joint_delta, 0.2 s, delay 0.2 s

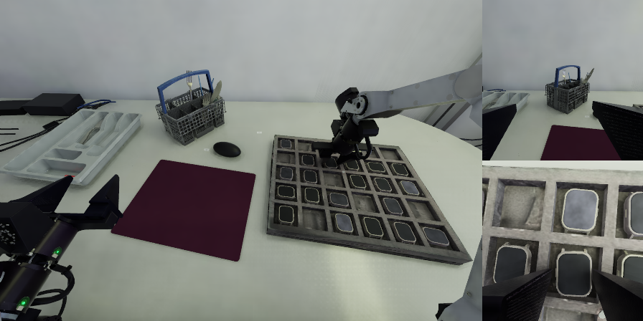R joints 3 121 85 -40 1 5, 445 -279 37, 21 -1 -98, -5 -100 0, 45. L joints 3 0 0 -1 1 -1, 241 296 202, 100 1 -4, 1 -100 2, 88. Camera 32 8 481, 69 1 -73, 1 -100 -1

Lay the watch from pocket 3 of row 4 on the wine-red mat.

R499501498501502505483
